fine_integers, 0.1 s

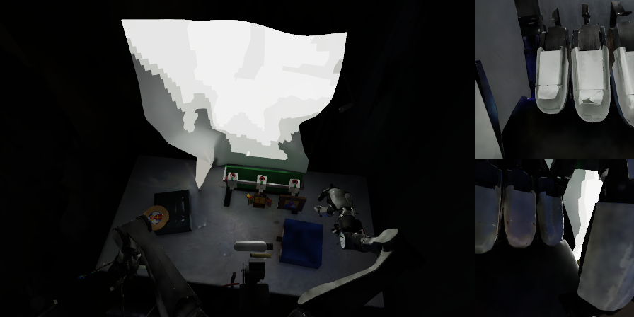R 428 -311 167, 41 80 -45, -91 38 -15, 22, tips 44 96 68, 47 48 74, 26 76 7, 41 75 -7, 54 72 -21. L 353 424 75, 96 29 0, 0 0 -100, 33, tips 46 -99 68, 45 -41 71, 25 -71 7, 30 -78 -17, 51 -69 -22. Camera -93 22 1288, 56 0 -83, -2 -100 -2
42835,-31056,16723,-12340,16805,5755,2203,4380,9634,6835,4656,4820,7436,2605,7573,652,4070,7453,-747,5433,7223,-2127,35277,42355,7523,-13358,9958,-9922,3302,4554,-9937,6788,4453,-4053,7099,2538,-7111,664,3008,-7786,-1746,5050,-6899,-2152

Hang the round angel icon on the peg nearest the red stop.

42843,-31057,16715,-12330,16811,5748,2875,4383,9557,6817,4653,4903,7408,2605,7573,652,4065,7452,-753,5437,7224,-2122,36269,42115,7830,-13239,10024,-10048,3029,4557,-9954,6789,4452,-4046,7101,2537,-7111,664,2997,-7781,-1756,5045,-6899,-2158
